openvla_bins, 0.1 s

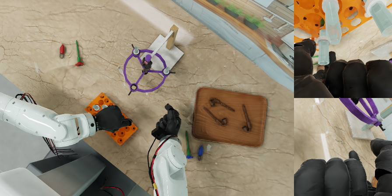R 77 34 1193, -14 -98 12, -6 -11 -99, 30, tips -31 -114 188, -12 -157 201, -24 -119 109, -11 -114 98, 0 -120 88. L -100 101 1197, 17 30 94, 78 -62 5, 26, tips -42 134 200, -32 162 194, -32 128 106, -16 126 95, -5 130 83. Camera 1292, 0 -11 -99

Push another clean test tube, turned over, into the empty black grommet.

128 128 128 128 128 128 88 128 128 128 128 128 128 128 128 128 128 128 128 128 128 128 127 125 119 128 128 128 80 128 128 128 128 128 128 128 128 128 128 128 128 128 128 128
